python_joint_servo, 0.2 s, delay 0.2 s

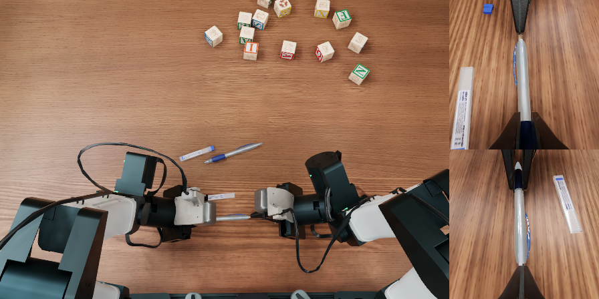R joints 28 101 18 28 -48 -46, 182 -18 16, 0 83 -56, 100 -1 -1, 1. L joints -12 94 21 -4 51 72, 178 81 15, -1 -80 -60, -100 0 2, 10. Camera 30 54 898, 32 -1 -95, -1 -100 0
right.servo_j([0.488, 1.763, 0.323, 0.485, -0.837, -0.808])
right.gripper.move(0.001)
left.servo_j([-0.217, 1.634, 0.363, -0.068, 0.898, 1.255])
left.gripper.move(0.010)

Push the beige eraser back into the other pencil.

right.servo_j([0.513, 1.773, 0.324, 0.516, -0.823, -0.775])
right.gripper.move(0.000)
left.servo_j([-0.217, 1.634, 0.364, -0.068, 0.898, 1.253])
left.gripper.move(0.007)
